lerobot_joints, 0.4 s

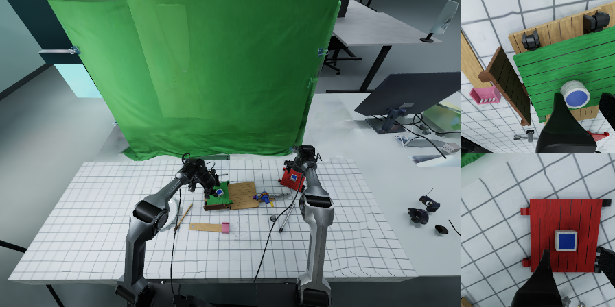R joints -6 138 -126 -7 67 21, 521 -364 72, 16 -8 -98, -43 -90 0, 59. L joints -23 123 -104 -17 66 -100, 408 49 86, 2 -34 -94, 99 -14 7, 46. Camera -58 -43 899, 65 2 -76, 2 -100 -1
{"right_j1.pos": -6.0, "right_j2.pos": 138.0, "right_j3.pos": -125.8, "right_j4.pos": -6.8, "right_j5.pos": 67.3, "right_j6.pos": 20.7, "right_grip.pos": 60, "left_j1.pos": -23.5, "left_j2.pos": 123.5, "left_j3.pos": -104.0, "left_j4.pos": -17.1, "left_j5.pos": 66.4, "left_j6.pos": -99.6, "left_grip.pos": 47}

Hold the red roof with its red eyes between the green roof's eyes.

{"right_j1.pos": -6.0, "right_j2.pos": 138.0, "right_j3.pos": -125.8, "right_j4.pos": -6.8, "right_j5.pos": 67.3, "right_j6.pos": 20.7, "right_grip.pos": 61, "left_j1.pos": -23.4, "left_j2.pos": 122.9, "left_j3.pos": -104.2, "left_j4.pos": -16.9, "left_j5.pos": 66.7, "left_j6.pos": -99.7, "left_grip.pos": 47}
